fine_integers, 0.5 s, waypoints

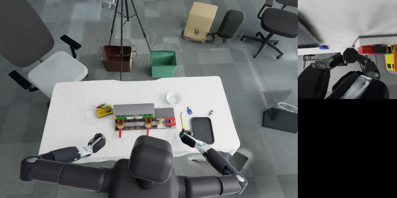R 341 -247 58, 84 22 -49, -21 98 8, 19, tips 17 20 127, 21 71 146, 6 39 86, -11 34 83, -29 33 81. L 248 308 131, 79 24 -57, 29 -96 0, 26, tips -35 10 128, -33 68 144, -11 34 85, 6 36 82, 22 39 80. Camera -10 -12 1197, 46 2 -89, 7 -100 2
34104,-24671,5810,-1691,20847,2094,1920,1675,2035,12730,2087,7054,14632,583,3852,8638,-1131,3437,8278,-2854,3259,8075,24817,30843,13097,-26440,-3947,-13813,2620,-3481,978,12846,-3316,6844,14438,-1147,3434,8459,611,3616,8243,2200,3851,7957

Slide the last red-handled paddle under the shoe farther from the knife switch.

33788,-25540,2775,-1717,20732,1113,0,1679,1954,12734,2087,7058,14633,583,3852,8638,-1131,3437,8278,-2854,3259,8075,24833,30793,13100,-26444,-3925,-13826,3421,-3479,1059,12846,-3295,6772,14428,-1147,3434,8459,608,3618,8234,2200,3851,7957
